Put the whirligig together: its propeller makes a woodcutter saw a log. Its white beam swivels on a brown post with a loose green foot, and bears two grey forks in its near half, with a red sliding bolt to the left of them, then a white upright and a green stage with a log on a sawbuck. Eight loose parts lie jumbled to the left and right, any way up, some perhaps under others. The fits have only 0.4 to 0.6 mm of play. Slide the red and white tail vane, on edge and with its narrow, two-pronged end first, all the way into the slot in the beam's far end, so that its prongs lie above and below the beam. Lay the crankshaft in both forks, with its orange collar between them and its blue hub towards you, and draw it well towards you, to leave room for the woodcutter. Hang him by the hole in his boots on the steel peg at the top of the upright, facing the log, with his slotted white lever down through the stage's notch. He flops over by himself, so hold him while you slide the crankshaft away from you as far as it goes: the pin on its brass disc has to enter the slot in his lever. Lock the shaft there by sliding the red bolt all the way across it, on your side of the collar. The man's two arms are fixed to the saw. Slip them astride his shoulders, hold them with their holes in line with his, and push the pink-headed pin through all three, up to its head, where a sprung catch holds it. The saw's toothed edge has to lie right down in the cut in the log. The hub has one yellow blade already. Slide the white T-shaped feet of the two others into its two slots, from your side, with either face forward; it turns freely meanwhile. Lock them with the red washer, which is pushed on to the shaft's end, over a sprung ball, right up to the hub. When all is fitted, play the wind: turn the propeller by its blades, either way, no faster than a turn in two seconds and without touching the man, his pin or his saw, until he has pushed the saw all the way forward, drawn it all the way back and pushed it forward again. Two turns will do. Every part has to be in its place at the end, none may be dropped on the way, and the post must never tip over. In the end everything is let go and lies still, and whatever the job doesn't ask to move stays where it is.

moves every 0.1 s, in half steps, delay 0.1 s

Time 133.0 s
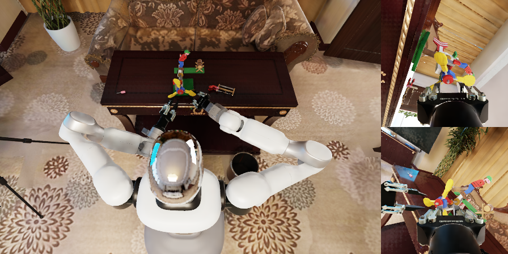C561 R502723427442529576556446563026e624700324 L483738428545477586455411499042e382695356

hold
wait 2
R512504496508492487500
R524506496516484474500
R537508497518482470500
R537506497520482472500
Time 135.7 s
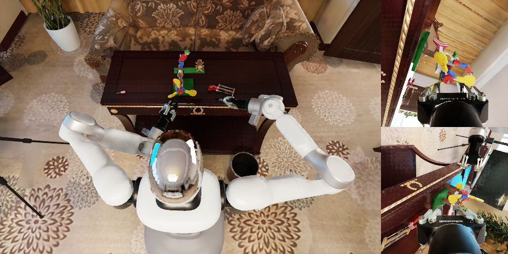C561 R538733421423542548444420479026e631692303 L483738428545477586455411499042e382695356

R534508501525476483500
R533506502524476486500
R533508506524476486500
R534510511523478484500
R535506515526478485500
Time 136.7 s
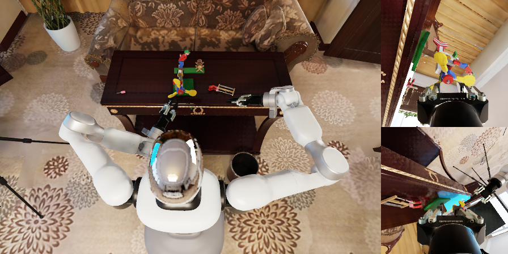C561 R554738423417547532449461424026e629693312 L483738428545477586455411499042e382695356

R536510538526476485500
R536508546526476485500
R528504561518484488500
R521506573511492488500
R513504564506496488500
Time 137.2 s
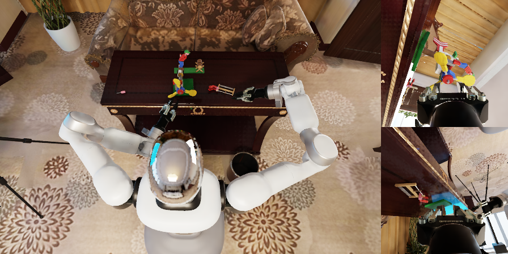C561 R562740434418552525462484409026e623692326 L483738428545477586455411499042e382695356

R508504565503498491500
R505506571500500493500
R502506577499502491500
R505504553500502493500
R502512549500502493500
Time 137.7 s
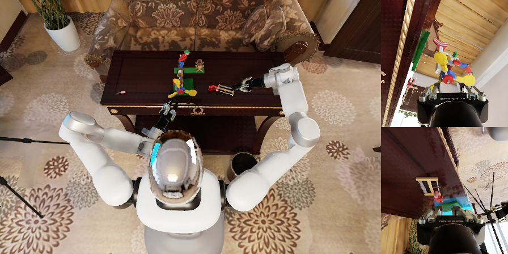C561 R563742450422558525462488408026e612691343 L483738428545477586455411499042e382695356

R499526559499502491500
R489530566500502493500
R496524544
R501532519498502497500
R495536506
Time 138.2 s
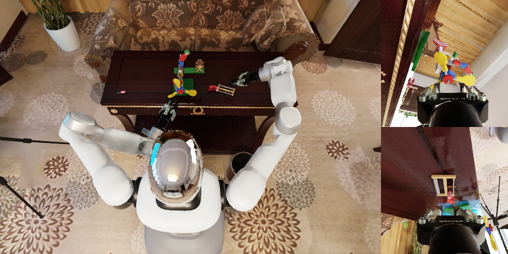C561 R562746462426562526461491409026e600692356 L483738428545477586455411499042e382695356

R484538501
R484532499
R489524498
R489520498
R492518498
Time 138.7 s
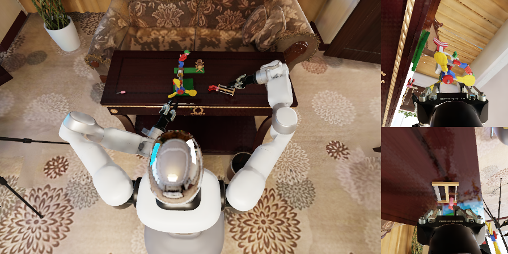C561 R560753463426562526460490409026e598694357 L483738428545477586455411499042e382695356

R490518500
R490516500
R489516498e500496500
R493512497e502494499
R499508496
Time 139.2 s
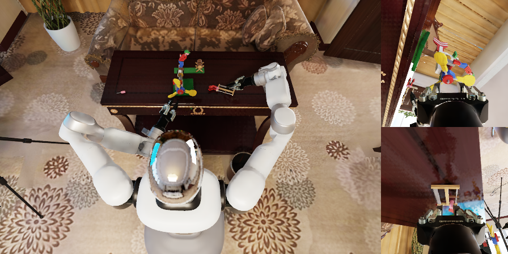C561 R558757463426562526460490409026e598695357 L483738428545477586455411499042e382695356

hold
R496498501
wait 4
R482514505
R464526511502502499500
R458532509
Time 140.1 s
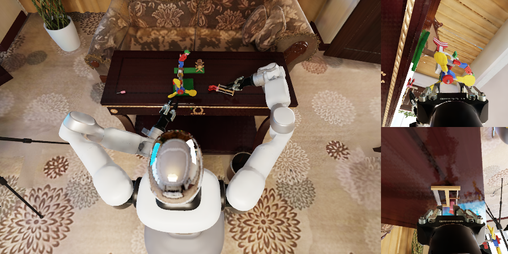C561 R555760465427563527459492409026e597695358 L483738428545477586455411499042e382695356

R465526505
R480518506
R488512504
R497506502
hold
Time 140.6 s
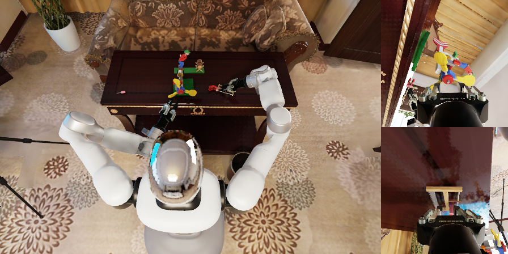C561 R550764466427563526460491409026e595697359 L483738428545477586455411499042e382695356

R498502501500500500474
R500500500500500500474
R500500500500500500483
R501502502500500500493
R500502500500500500493
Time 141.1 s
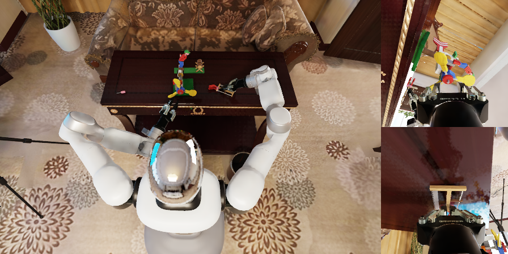C561 R550764466427563526460491409008e595697359 L483738428545477586455411499042e382695356

R500500500500500500493
R500490500
R502482499
R502466499
R501456502
